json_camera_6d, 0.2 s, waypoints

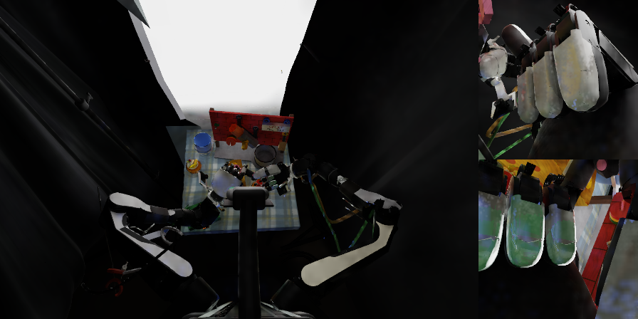R 60 68 998, -95 -30 -9, 20 -36 -91, 19, tips 50 100 68, 59 63 77, 27 85 -5, 45 78 -12, 57 81 -32. L 6 48 985, 75 -12 65, 38 -72 -57, 41, tips 36 -107 74, 40 -43 81, 18 -76 6, 34 -76 -8, 48 -75 -21. Camera 1076, -1 -47 -88
{"right": {"position": [0.060, 0.068, 0.998], "rotation": [-0.239, 0.882, -0.405, 0.198, -0.364, -0.910], "gripper": 0.019, "thumb": [0.050, 0.100, 0.068], "index": [0.059, 0.063, 0.077], "middle": [0.027, 0.085, -0.005], "ring": [0.045, 0.078, -0.012], "little": [0.057, 0.081, -0.032]}, "left": {"position": [0.006, 0.048, 0.985], "rotation": [-0.537, -0.682, 0.498, 0.384, -0.722, -0.575], "gripper": 0.041, "thumb": [0.036, -0.107, 0.074], "index": [0.040, -0.043, 0.081], "middle": [0.018, -0.076, 0.006], "ring": [0.034, -0.076, -0.008], "little": [0.048, -0.075, -0.021]}}

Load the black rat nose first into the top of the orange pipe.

{"right": {"position": [0.060, 0.068, 0.998], "rotation": [-0.239, 0.882, -0.405, 0.198, -0.364, -0.910], "gripper": 0.000, "thumb": [0.050, 0.100, 0.068], "index": [0.059, 0.063, 0.077], "middle": [0.027, 0.085, -0.005], "ring": [0.045, 0.078, -0.012], "little": [0.057, 0.081, -0.032]}, "left": {"position": [0.013, 0.048, 0.989], "rotation": [-0.534, -0.683, 0.498, 0.388, -0.721, -0.574], "gripper": 0.047, "thumb": [0.036, -0.107, 0.074], "index": [0.040, -0.043, 0.081], "middle": [0.018, -0.076, 0.005], "ring": [0.034, -0.076, -0.008], "little": [0.048, -0.075, -0.021]}}
